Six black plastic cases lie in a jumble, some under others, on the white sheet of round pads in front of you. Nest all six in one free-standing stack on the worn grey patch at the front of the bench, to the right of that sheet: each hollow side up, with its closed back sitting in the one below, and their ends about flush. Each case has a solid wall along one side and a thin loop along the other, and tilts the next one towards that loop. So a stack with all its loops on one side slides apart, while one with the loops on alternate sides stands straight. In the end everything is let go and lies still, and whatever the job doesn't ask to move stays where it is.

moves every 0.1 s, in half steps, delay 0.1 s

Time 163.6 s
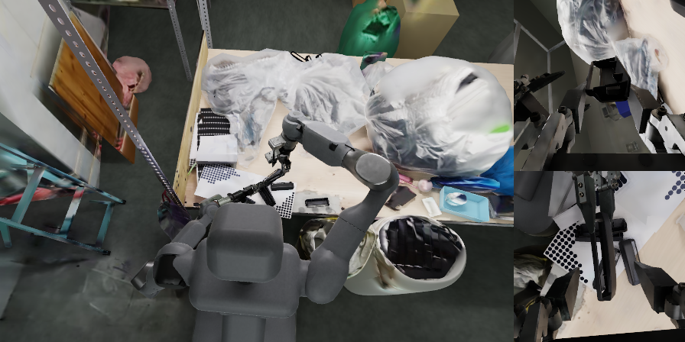C562 R531783396485598487449504586060e596678340 L523794391586499550478589539040e404794279

R518498503500502510500 L500500500462500477490
R516498505500502510500 L499502502464500481490e501500498
R510498503 L499502502442500467490e505502496
R504500501 L501500498418502452490
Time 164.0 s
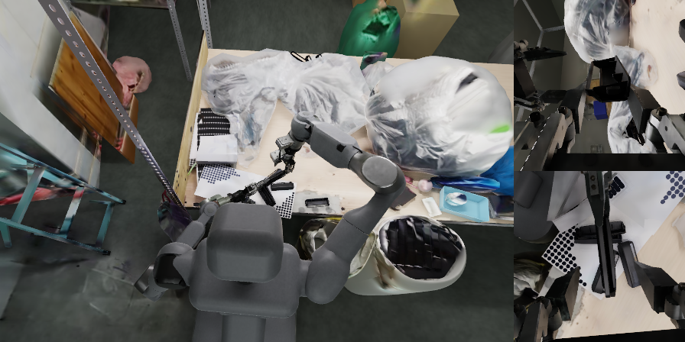C562 R533783397478597486449501586060e599679337 L522794391586499551496600509040e408796276

L502500497409502448490
Re492486497 L498500499409502448490
Re490484497 L497498500409500448490e511504496
R503498502 L499500502409500448490e511504496
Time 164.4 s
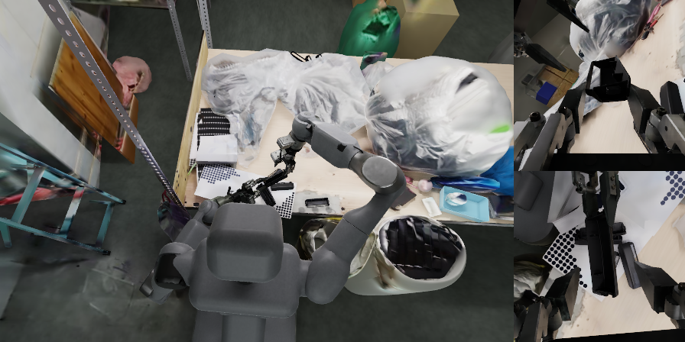C562 R534783396477596486450501586060e599678337 L523794391586500550532577445040e413798274

L501500498411502449490
L500500500410502446490
L499500502448500469490
L499504502488500493490
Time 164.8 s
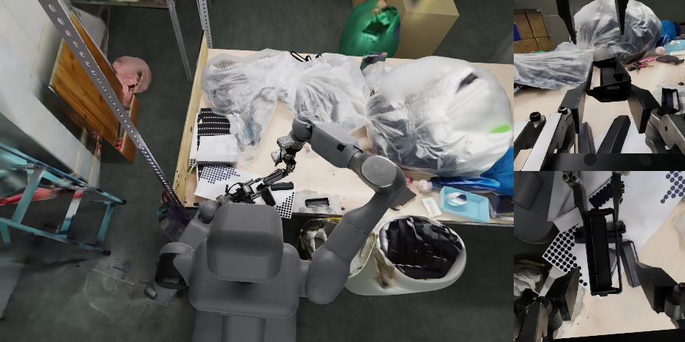C562 R534783397478596486450501586060e598677337 L523793390587499550549515414040e416799272

hold
hold
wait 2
R497520498
R494534495500502500500
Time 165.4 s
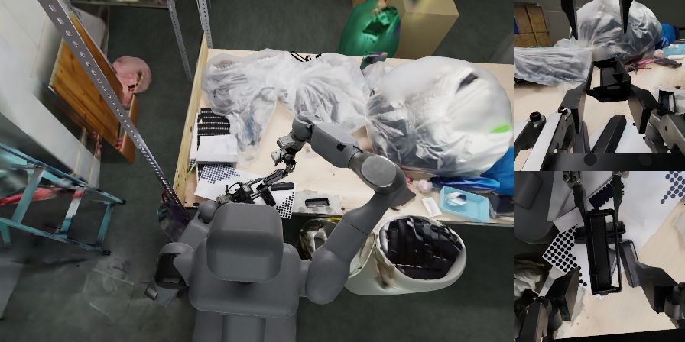C562 R533783397477596487450500586060e598677337 L523794390587499549549512414040e417799272

R496540489
R497534488
R499520492
R498518493
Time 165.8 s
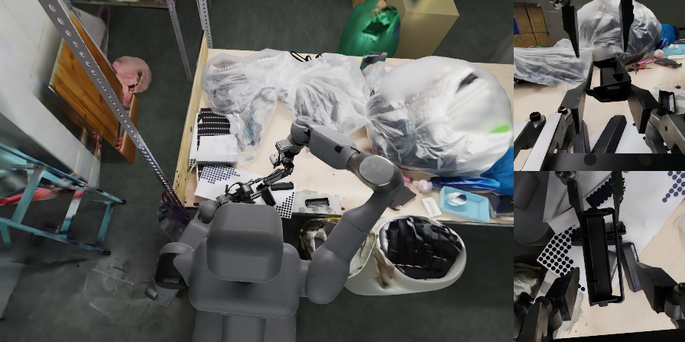C562 R532789396477596487450500587060e598679338 L523794390587499549549512414040e417799272

R498518496
R498520493
R499518494
R498518493
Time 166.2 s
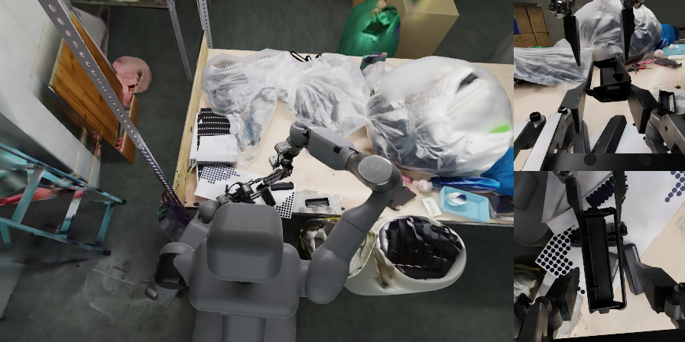C562 R532791396477596487450500587060e598680339 L523794390587499549549512414040e417799272

R498520493
R499514494
R501508496500500500493
R501504498500500500493
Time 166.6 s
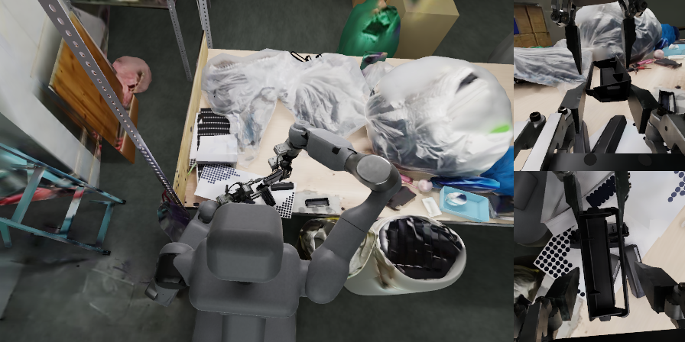C562 R531794395477596487450500587059e597681340 L523794390587499549549512414040e417799272

R502504497500500500486
R502502497500500500486
R502502497498500499486
R501502498498500499486
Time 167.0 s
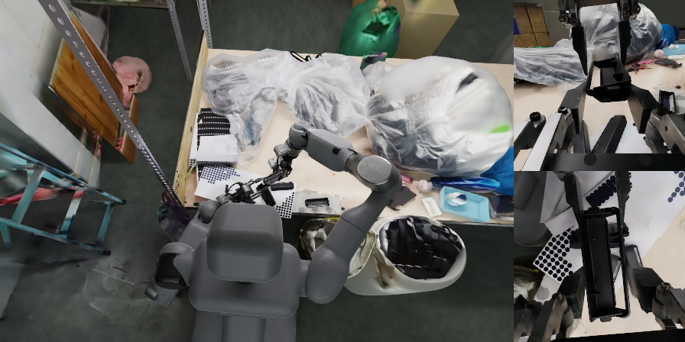C562 R531794395477596487450500587044e598681340 L523794391587499549549512414040e417799272

R500502500500502500486
R500502500500502500493
R500500500500500500493
R500500500500500500493
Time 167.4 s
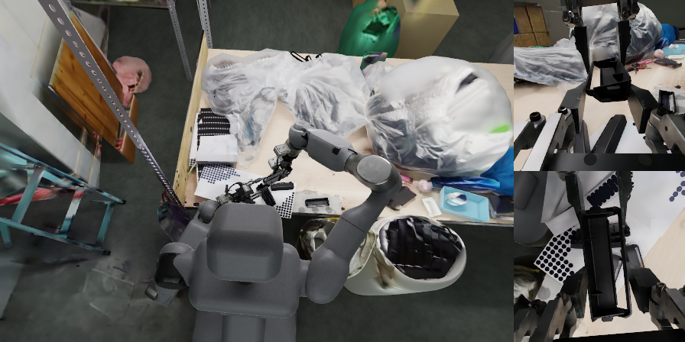C562 R531794395477596487450500587042e598681340 L523794390587499549549512414040e417799272

hold
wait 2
L500500500500500500523
L500500500500500500523
L500500500500500500518
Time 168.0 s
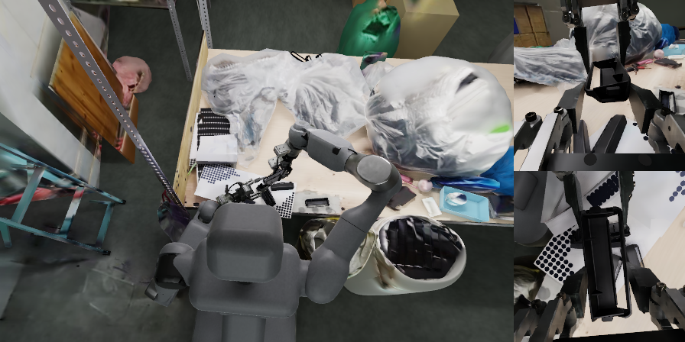C562 R531794395477596487451500587042e598681340 L523794390587499549549512414050e417799272

L500500500500500500506
hold
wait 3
R519500511 L473500485500492500500
R536500522500504500490 L447502471500484500500
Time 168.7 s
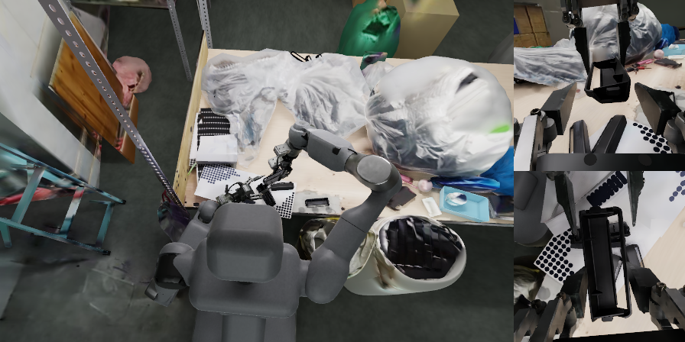C562 R532794395477596487450500587042e598681340 L522794390586499550550512414062e417799271

R535500521 L456506472499488502500
R540510510503508500490 L455504474499490502500
R552520504504510501490 L441500469500488503500
R564524500503512500490 L433506463499486502500
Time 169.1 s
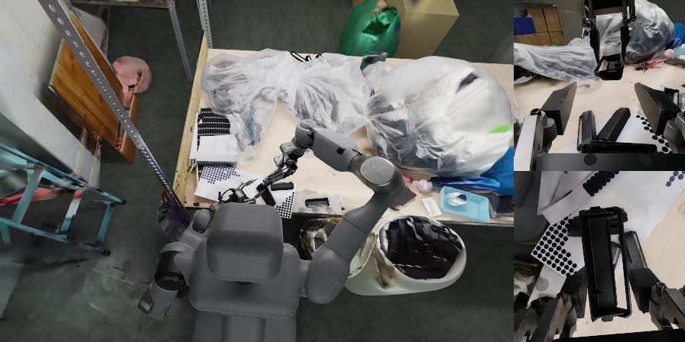C562 R539796398476597489454499589042e601683338 L512794385581499558558512419062e413795259

R560528492502514501490e551524468 L433502470500486500500
R556532484503514502490e555528463 L429504478499488502500
R551536478503514502490 L427504481499488502500e471458449
R552536476502512501490 L426502490499486502500
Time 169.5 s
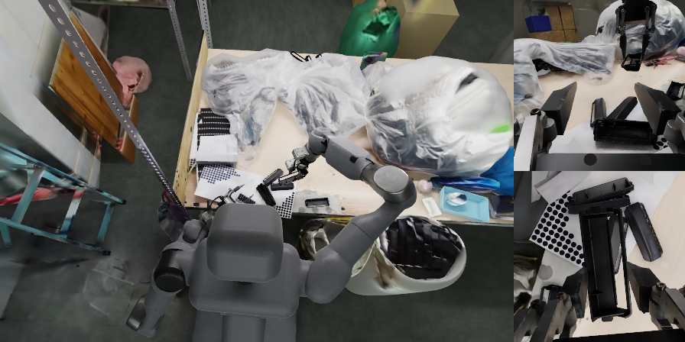C562 R551801397475597494463496593042e611687332 L499794380576499566565512425062e409787246

R557538477502514501490 L427504498499486502500
R555536479502514501490 L425502504499486502500
R558538478502514501490 L426502510499486502500
R560538482503514500490e544534458 L427502515499486502500
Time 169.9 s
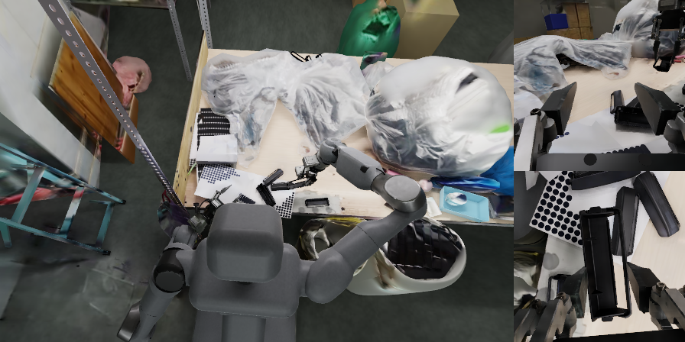C562 R562809394474597498472494596042e618690324 L484794380569500573572512432062e405781239

R557536483503514500490e541536458 L431502516499488502500
R551530485502514504490 L441504513500488503500
R549526491503512502490 L450506510500486503500
R549526491502510501490 L458506509499488502500
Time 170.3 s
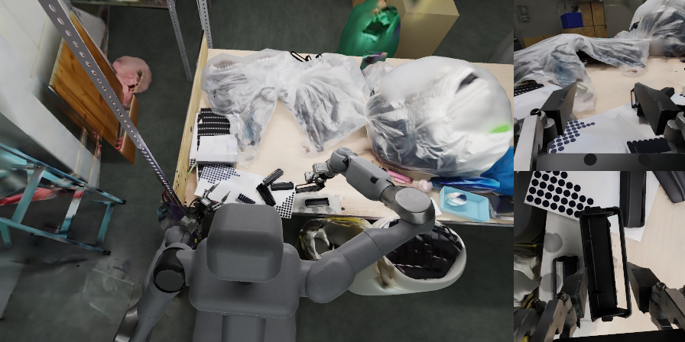C562 R574815391474596503481492598042e625696317 L471793383562500579578513439062e404778236

R538520493502508501490 L470504507497492500500
R532514497503506500490 L482502504
R527512497500506500490 L494502501
R521510498
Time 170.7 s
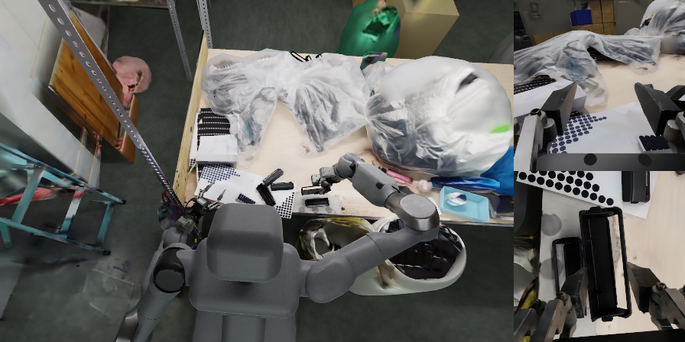C562 R581819390474596506486490599042e628698313 L466794384558501582581512443062e405778235

R517508500500504500490
R516508499e511514486
R517508497503504500490e511514486
R513506499
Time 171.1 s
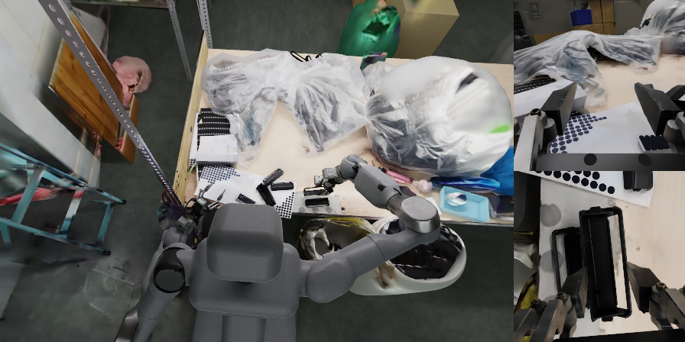C562 R585821389474596506488490599042e629700311 L466794384558501582581512443062e405778235

R511506498500504500490
R507502500
R507502500
R504502501
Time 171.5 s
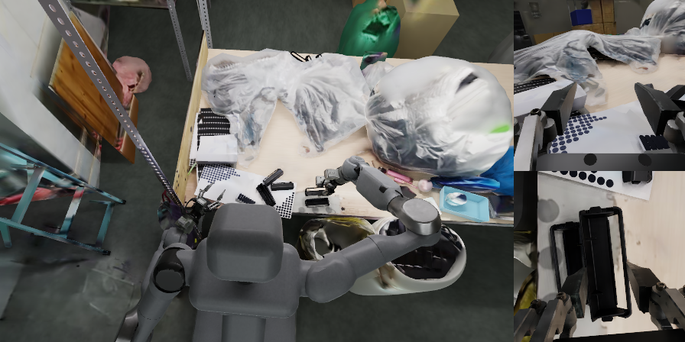C562 R586822389474596507490490599042e630700310 L466794384558501582581512443062e405778235

hold
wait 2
R504504478
R504508461
R500508463
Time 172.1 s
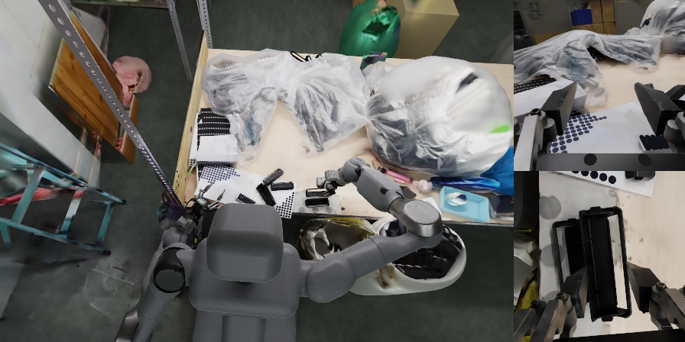C562 R587822387474596508491490599042e631701308 L466794384558501582581512443062e405778235

R497508473502500501490
R499510477
R501512476
R500508483
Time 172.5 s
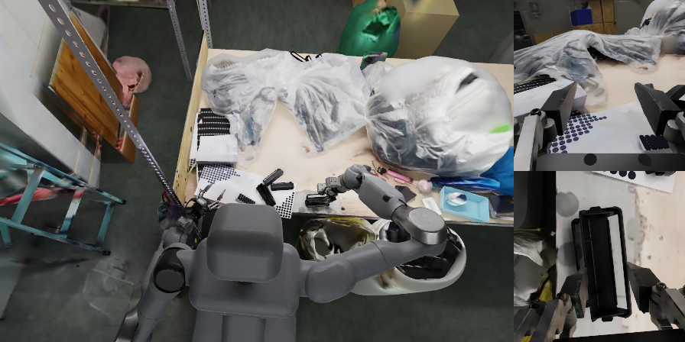C562 R588825381474596508491489599042e633702303 L466794384558501582581512443062e405778235

R500504490
R500506497e503510492
R498510499e502510497
R497514498
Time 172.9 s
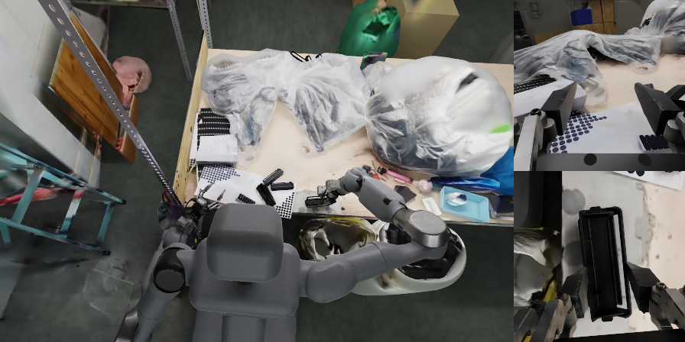C562 R588826379474596508491489599042e634704302 L466794384558501582581512443062e405778235

R500514500
R502510501
R500504503502498501514
R499500502502498501514
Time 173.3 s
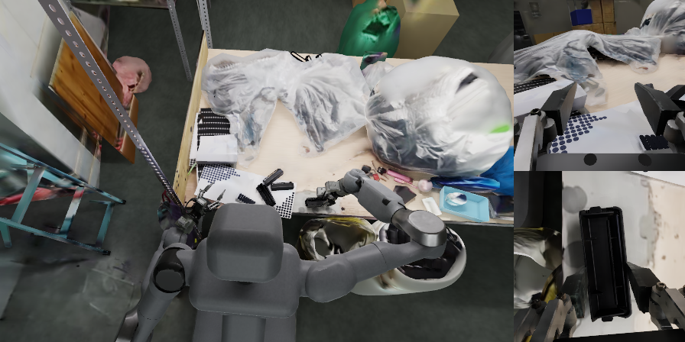C562 R588829379473596508491489599043e634705302 L466794384558501582581512443062e405778235

R502500501500500500511
hold
hold
hold
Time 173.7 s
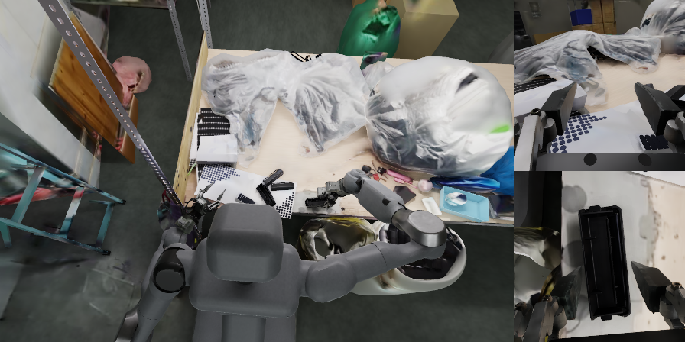C562 R588829379473596508491489599054e634705302 L466794384558501582581512443062e405778235

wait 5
R500484500
R503466500
R492450511496500499493
R480444520491500498493
R459456539490500497486
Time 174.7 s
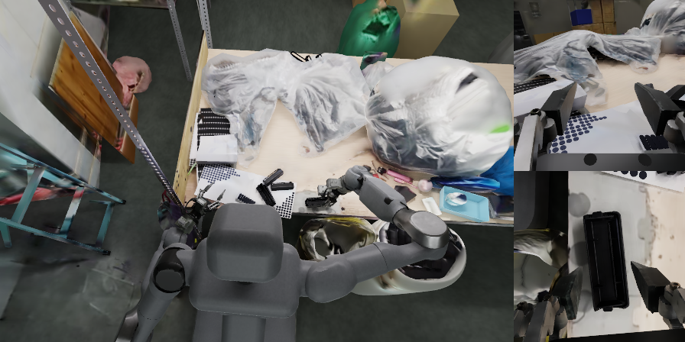C562 R587823378473596504491493599052e633703303 L466794384558501582581512443062e405778235

R447476548490500497486
R448488544487498498488e463498577
R450496540487500498493e460506575
R442498544487502498500
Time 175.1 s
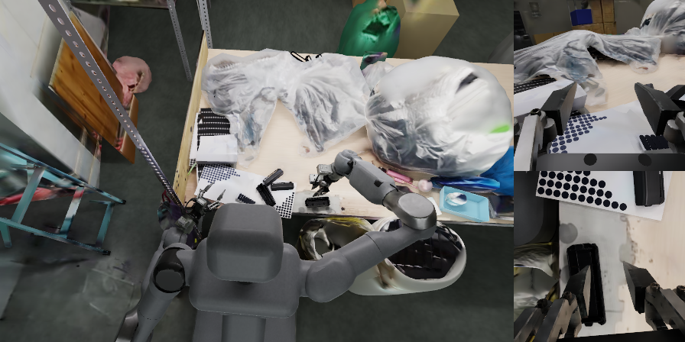C562 R577817386475597495492503600036e626700316 L466794384558501582581512443062e405778235

R441498543485500497500
R465498531492500497500
R465500531492500497500
R455502534488502499500
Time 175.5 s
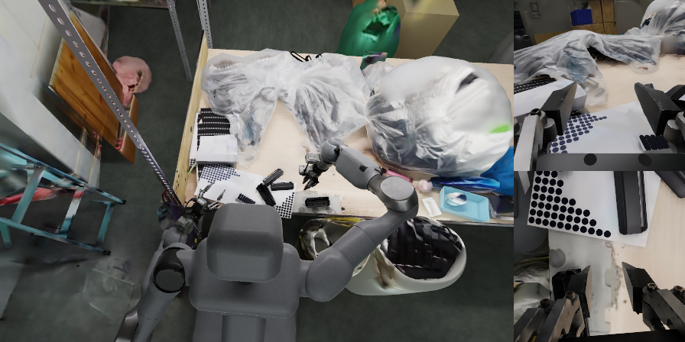C562 R567817393476596487492511599034e617700330 L466794384558501582581512443062e405778235

R448500541488500499500e445520561
R465502531491500498500
R468502526493500500500
R475502521494500498500
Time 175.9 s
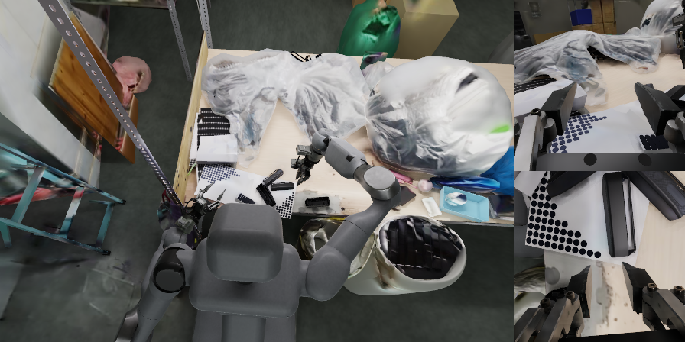C562 R559817399477595480493519598034e608703340 L466794384558501582581512443062e405778235

R477500521496500499500
R482500514496502499500
R486502512
R487502511497500500500
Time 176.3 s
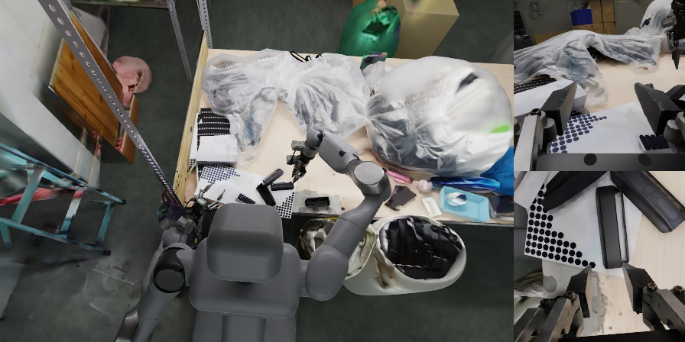C562 R554817403477595477493522597034e602704345 L466794384558501582581512443062e405778235

R488500509e473496517
R487500511498500499500e473492517
R494500511498500496500
R497498508
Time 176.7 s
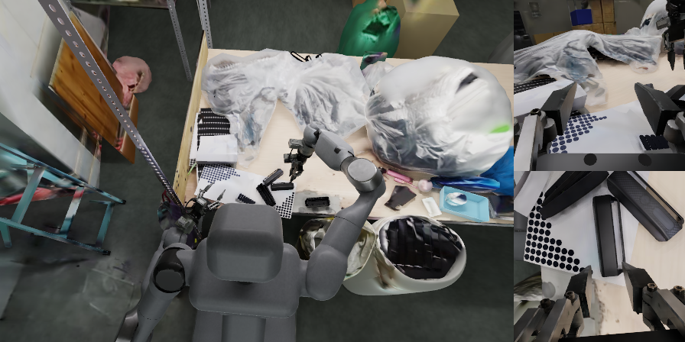C562 R551817404477594475493524597034e598704348 L466794384558501582581512443062e405778235

hold
hold
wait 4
R495526496496500499500
R490546493494500501500
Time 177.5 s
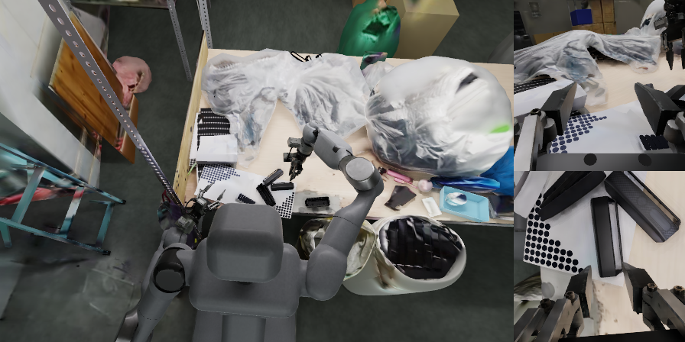C562 R551817405478594474494525597034e596705349 L466794384558501582581512443062e405778235

R492540491
R495532494497500500500
R494528495497500500500
R492528491
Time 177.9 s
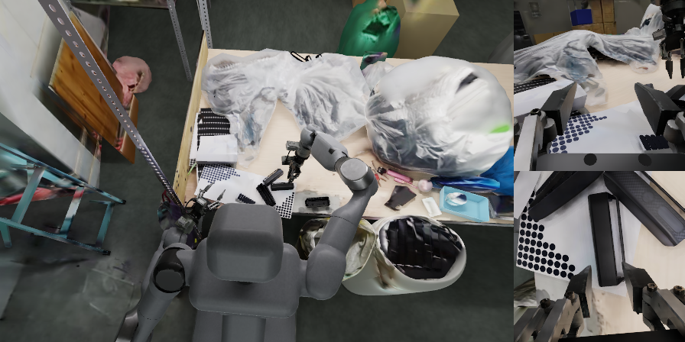C562 R550824403477593471494528596034e594709351 L466794384558501582581512443062e405778235

R494524495
R497514498498498499500e484500508
R497512498e484498508
R498512499
